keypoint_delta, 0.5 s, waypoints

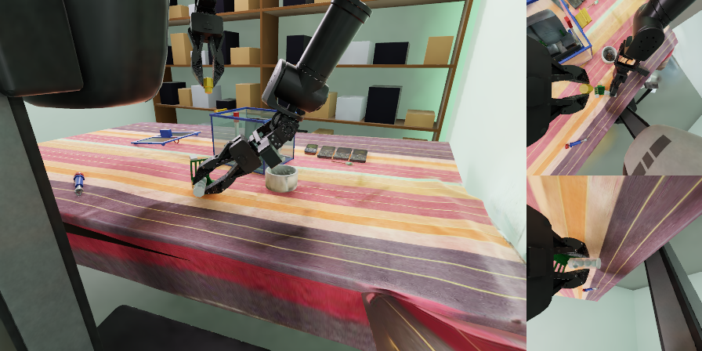R -157 280 620, -81 57 -9, -57 -82 -9, 26. L -143 42 746, 4 93 -37, -94 -9 -32, 24. Camera 321, 0 38 93, 100 0 0

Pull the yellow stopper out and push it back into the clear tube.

R500497508486480487515523493 L500500500522502507478498492
